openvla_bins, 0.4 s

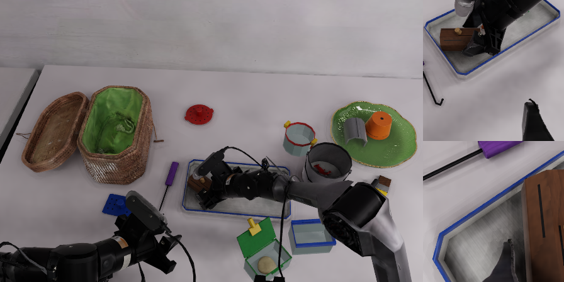R -8 126 1086, -48 15 86, 65 -59 47, 63. L -85 183 811, 53 -4 85, 73 54 -43, 35. Camera 957, 0 -62 -78

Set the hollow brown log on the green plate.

127 128 129 128 128 128 134 128 128 128 128 128 128 86
